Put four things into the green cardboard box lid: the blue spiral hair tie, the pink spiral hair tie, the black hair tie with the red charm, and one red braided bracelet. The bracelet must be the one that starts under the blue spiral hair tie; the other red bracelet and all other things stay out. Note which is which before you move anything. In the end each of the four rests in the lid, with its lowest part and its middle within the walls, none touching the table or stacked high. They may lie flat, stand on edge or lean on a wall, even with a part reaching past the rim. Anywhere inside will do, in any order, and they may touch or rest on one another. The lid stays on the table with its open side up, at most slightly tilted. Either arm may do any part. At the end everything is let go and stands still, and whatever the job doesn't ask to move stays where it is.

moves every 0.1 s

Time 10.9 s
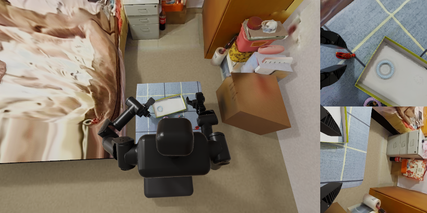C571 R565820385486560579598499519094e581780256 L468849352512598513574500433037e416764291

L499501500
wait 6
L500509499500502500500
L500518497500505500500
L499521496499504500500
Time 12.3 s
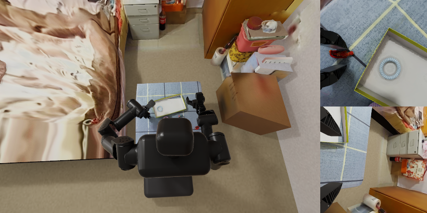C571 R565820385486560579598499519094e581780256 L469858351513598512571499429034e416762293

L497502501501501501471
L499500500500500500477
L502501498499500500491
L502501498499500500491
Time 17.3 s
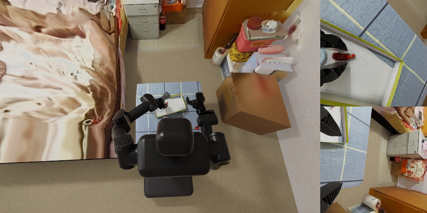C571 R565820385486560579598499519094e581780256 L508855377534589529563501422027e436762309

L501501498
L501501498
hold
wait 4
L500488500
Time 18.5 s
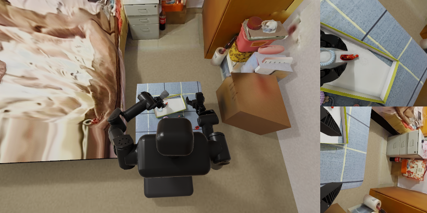C571 R565820385485560578598499519094e584780256 L504844375534590527563499423027e428759308

R498503494498498498473 L476479501
R490505487497496499473 L469485499
R487505483496495499476 L462488497
R493504487497497499487e519495500 L478491499
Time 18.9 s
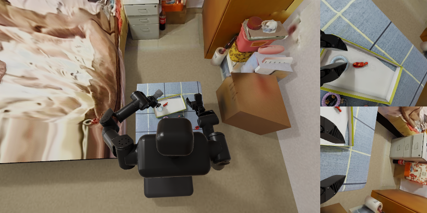C571 R562822381483563575597498523069e587779255 L492839374534590528563500423027e418755305

R489505483496496498500e522494501 L479491499
R487508476494494496500 L474489497
R481511469492492496500 L462488498
R488506480495495498500 L479491499
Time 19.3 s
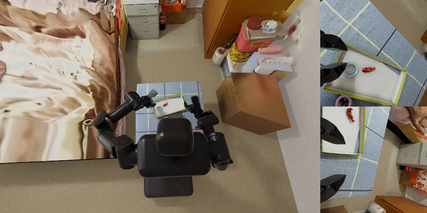C571 R557824374481569570595496530068e592777255 L482836373534590528563500422027e410751302

R488507479495495498500 L479491499
R484510472493493496500 L473489497
R480512466492491496500 L462489497
R487506479495494497500 L478492499e488494489
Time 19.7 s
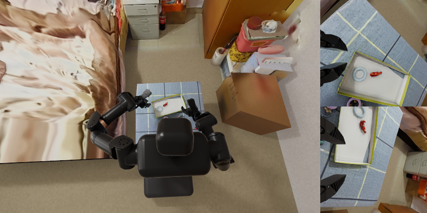C571 R551827365478575562592496538068e594777254 L471832372534590528563500423027e403747298

R488507478494495497500 L479491499
R484509472493493496500 L473490495
R480510467493491496500e513496506 L462489497
R488507479495494497500e513496506 L477493499
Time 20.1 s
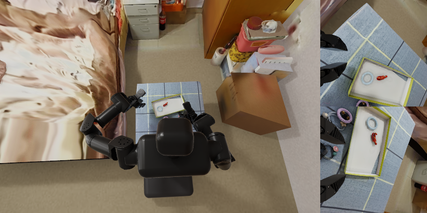C571 R545831354476582552588496547068e595776255 L459829371534590528563500423027e396742292

R489507479495494497500 L480492499
R486509472493493496500 L475490497
R481512465492491496500 L465490497
R488506479496494497500 L480493499
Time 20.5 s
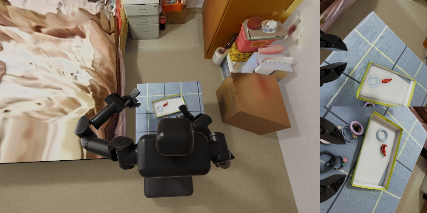C571 R539834345475587543584497554068e595777257 L449826370534590528563500423027e392737288

R488507478495494497500 L487495500
R486510471493492496500 L488494499
R481511465492490495500 L482494499
R490508478495494496500 L489495500
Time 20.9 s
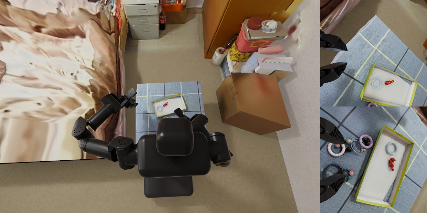C571 R532837336475591533579499562068e593778260 L444824369534590528563500423027e390734286

R494512484496495497500 L496497501
R496518483496495497500
R495519480496495497500
R497516484497496497500
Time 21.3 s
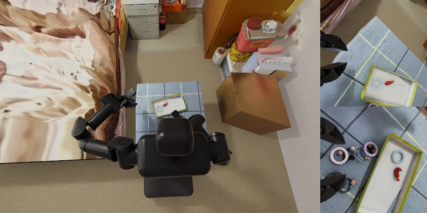C571 R529842331476593527575500566068e593778262 L444824370534590528563500423027e390734285

R499512488498497497500
R501511492498498498500
R502511494
R503511495e512496506
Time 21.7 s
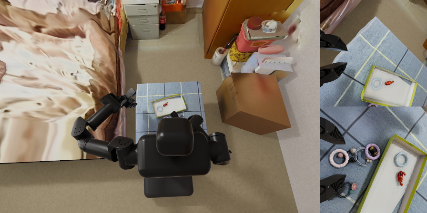C571 R527846330476594526574501567068e593778262 L444823370534590528563500422027e390734285

R504510494e514495507
R507510496
R505510494
R505509494
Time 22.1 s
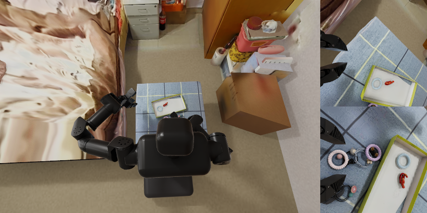C571 R527848329476594526574501567068e595777264 L444823370534590528563500422027e390734285

R506506495
R505504495
R505503495
R505503495
R505502495
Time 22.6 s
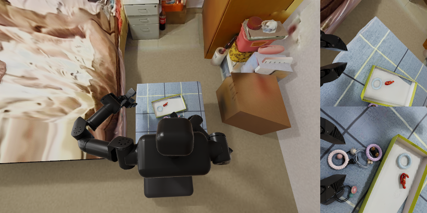C571 R527849329476594526574501567068e595777264 L444823370534590528563500422027e390734285

R505502495
R504502497
R502501498
hold
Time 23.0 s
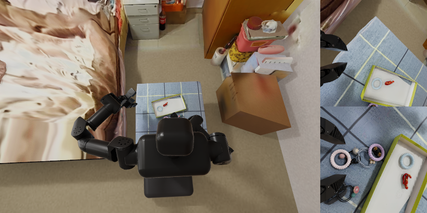C571 R528850328477594525574500567068e596777264 L444823370534590528563500422027e390734285

hold
hold
R502508500
R502515500
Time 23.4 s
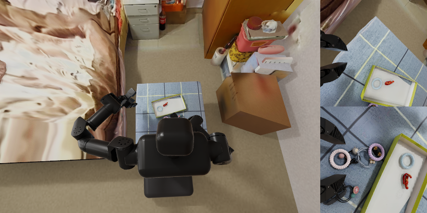C571 R528850328477594525574500567068e596777264 L444823370534590528563500422027e390734285

R502519499
R500518498
R500514498
R500510498e505498506
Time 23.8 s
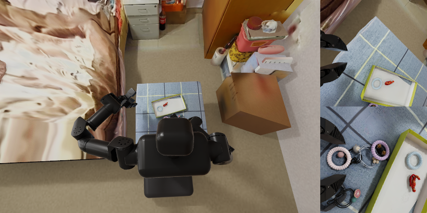C571 R529858328477594525574500567068e598776265 L444823370534590528563500422027e390734285

R499505499500499500475e504498506
R502502501500499500475
R500500500500500500479
R499500500500500500489
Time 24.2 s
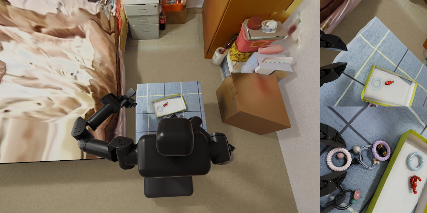C571 R529858328477594525573500568054e599776266 L444823370534590528563500422027e390734285

R499500500500500500489
R500500500500500500489
R500495500
R500490500
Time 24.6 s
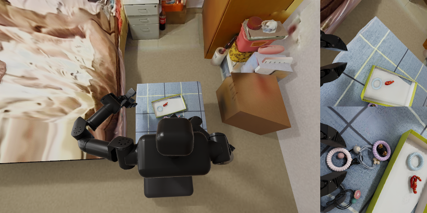C571 R529858328477594525573500568054e599776266 L444823370534590528563500422027e390734285

R499480500
R498474500
R498468501
R498466501
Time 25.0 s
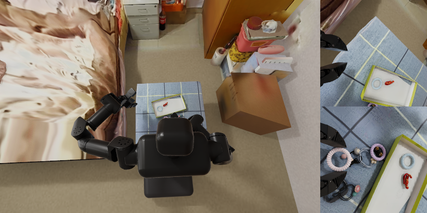C571 R529847328478594524573500568054e597776265 L444823370534590528563500422027e390734285

R498479501e498501502
R498492502e502499503
R502499503
hold
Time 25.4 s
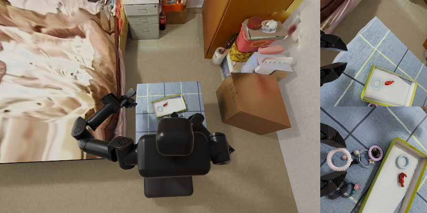C571 R529844328477594525573500568054e596777266 L444823370534590528563500422027e390734285

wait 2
R497500512500502500490
R493500522500504500490
R490499531500506500490
R489500534500506500490
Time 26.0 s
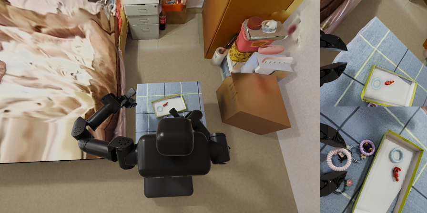C571 R526844337478594526577500564054e590779271 L444823370534590528563500422027e390734285

R490500530500505500490e485502524
R490500529500505500490
R490500534500506500490
R488499534500506501490
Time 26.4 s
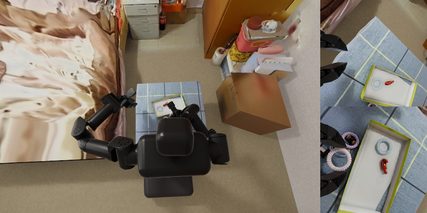C571 R523844348480594527581500558054e584779279 L444823370534590528563500422027e390734285

R489500534500506500490
R488501534500506500490e486494530
R488500533500506500490e490492531
R492508531500505499490
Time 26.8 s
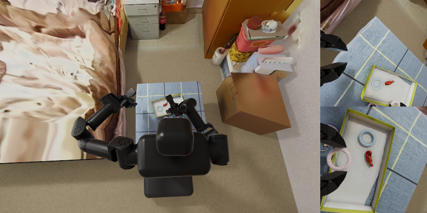C571 R518844363483594529586500550054e577777291 L444823370534590528563500422027e390734285

R490514527500505500490
R490515521500504500490
R493509510e502493516
R495510502e510493513
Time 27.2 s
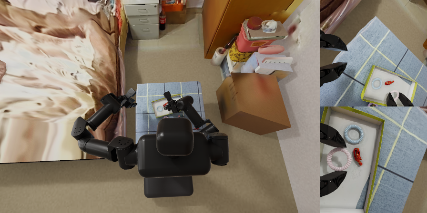C571 R515848370484594530589500546054e575774298 L444823370534590528563500422027e390734285

R503515501
R501516498
R499512498
R499509499e506496507
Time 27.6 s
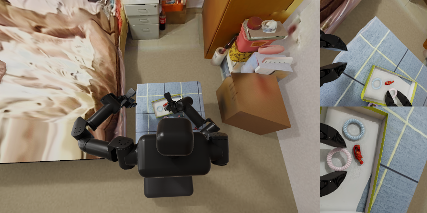C571 R516853370485594531589499546054e577774299 L444823370534590528563500422027e390734285

R499508499e506495508
R502509501
R500509499
R498507499
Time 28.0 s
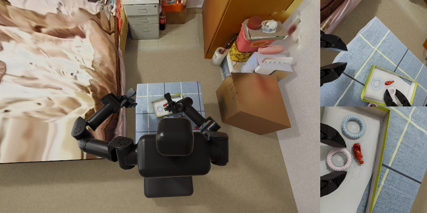C571 R516857370485594531589499546054e578772301 L444823370534590528563500422027e390734285

R498503499499499501514
R497499499499499501511
R498499499500500501509
R499500498e504498503
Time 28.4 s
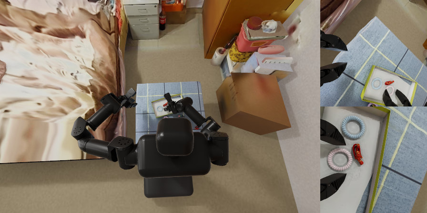C571 R516857370484594530589500546063e578772302 L444823370534590528563500422027e390734285

Re504498503
hold
hold
hold
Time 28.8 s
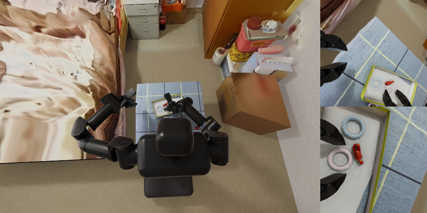C571 R516857371484594531589500546064e579772302 L444823370534590528563500422027e390734285

hold
hold
hold
hold
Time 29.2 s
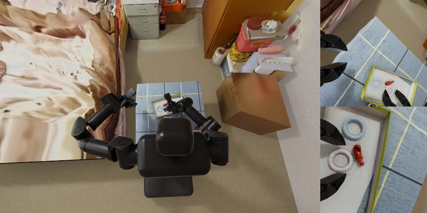C571 R515857370484594530589500546064e579772302 L444823370534590528563500422027e390734285

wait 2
R500488501
R500477500
R506467496499500500500
R514464488498501499500
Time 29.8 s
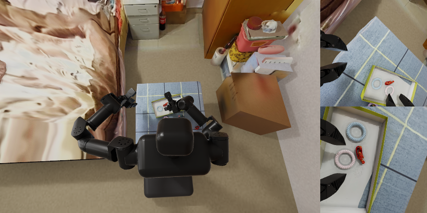C571 R518847368485595529589500546064e582772302 L444823370534590528563500422027e390734285

R523477484497502499500
R525492480496502499500e526498492
R529500478495503498500e530496494
R529500479496502497500
